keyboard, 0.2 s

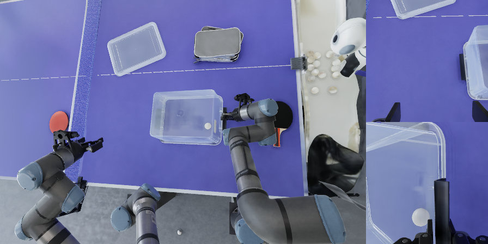R 5 1107 231, -60 80 4, 80 60 -6, 21. L -566 786 94, 2 88 47, 100 0 -5, 88. Camera 1943, -20 96 19, 98 20 0

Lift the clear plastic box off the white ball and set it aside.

R> a4 r2 x21
